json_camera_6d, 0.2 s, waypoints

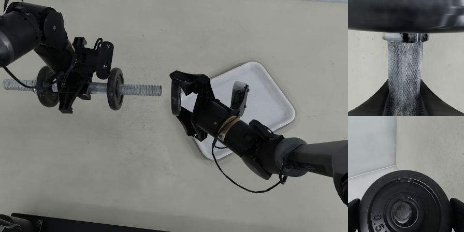R 10 -46 643, -67 -51 53, 5 69 72, 94. L -195 -58 669, 8 38 92, -6 92 -38, 23. Camera 708, 0 -39 -92
{"right": {"position": [0.010, -0.046, 0.643], "rotation": [0.739, -0.510, 0.440, 0.047, 0.691, 0.721], "gripper": 0.094}, "left": {"position": [-0.195, -0.058, 0.669], "rotation": [0.995, 0.031, -0.097, -0.065, 0.924, -0.376], "gripper": 0.023}}

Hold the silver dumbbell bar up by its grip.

{"right": {"position": [0.008, -0.055, 0.632], "rotation": [0.728, -0.526, 0.440, 0.026, 0.662, 0.749], "gripper": 0.052}, "left": {"position": [-0.194, -0.080, 0.647], "rotation": [0.994, 0.016, -0.112, -0.049, 0.954, -0.295], "gripper": 0.000}}
